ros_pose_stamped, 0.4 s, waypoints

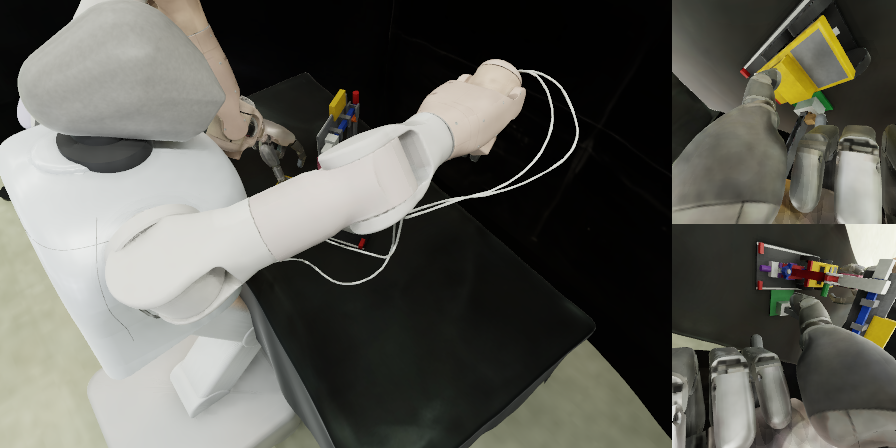R 566 -163 271, -49 13 -86, -87 -9 48, 57, tips -53 -64 202, -50 -132 201, -22 -78 97, -3 -80 91, 16 -85 80. L 363 114 132, -1 -28 -96, 86 49 -15, 66, tips -53 60 199, -52 141 199, -25 78 97, -3 80 93, 15 86 83. Camera -18 -594 950, 36 49 -79, 80 -61 -1
right_pose: {position: {x: 0.5656, y: -0.1633, z: 0.2711}, orientation: {x: 0.700, y: -0.664, z: -0.229, w: 0.125}}
right_gripper: {position: 0.0570}
right_thumb: {thumb_x: -0.0530, thumb_y: -0.0639, thumb_z: 0.2016}
right_index: {index_x: -0.0496, index_y: -0.1319, index_z: 0.2009}
right_middle: {middle_x: -0.0218, middle_y: -0.0783, middle_z: 0.0973}
right_ring: {ring_x: -0.0026, ring_y: -0.0796, ring_z: 0.0907}
right_little: {little_x: 0.0157, little_y: -0.0855, little_z: 0.0802}
left_pose: {position: {x: 0.3633, y: 0.1143, z: 0.1316}, orientation: {x: 0.487, y: 0.862, z: -0.125, w: 0.064}}
left_gripper: {position: 0.0663}
left_thumb: {thumb_x: -0.0526, thumb_y: 0.0602, thumb_z: 0.1986}
left_index: {index_x: -0.0520, index_y: 0.1405, index_z: 0.1990}
left_middle: {middle_x: -0.0246, middle_y: 0.0784, middle_z: 0.0975}
left_ring: {ring_x: -0.0029, ring_y: 0.0801, ring_z: 0.0934}
left_little: {little_x: 0.0150, little_y: 0.0855, little_z: 0.0829}

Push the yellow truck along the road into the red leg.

right_pose: {position: {x: 0.5654, y: -0.1634, z: 0.2710}, orientation: {x: 0.700, y: -0.665, z: -0.230, w: 0.124}}
right_gripper: {position: 0.0593}
right_thumb: {thumb_x: -0.0529, thumb_y: -0.0639, thumb_z: 0.2016}
right_index: {index_x: -0.0493, index_y: -0.1313, index_z: 0.2008}
left_pose: {position: {x: 0.3606, y: 0.1368, z: 0.1236}, orientation: {x: 0.488, y: 0.861, z: -0.125, w: 0.065}}
left_gripper: {position: 0.0504}
left_thumb: {thumb_x: -0.0487, thumb_y: 0.0682, thumb_z: 0.1980}
left_index: {index_x: -0.0477, index_y: 0.1299, index_z: 0.1987}
left_middle: {middle_x: -0.0247, middle_y: 0.0784, middle_z: 0.0974}
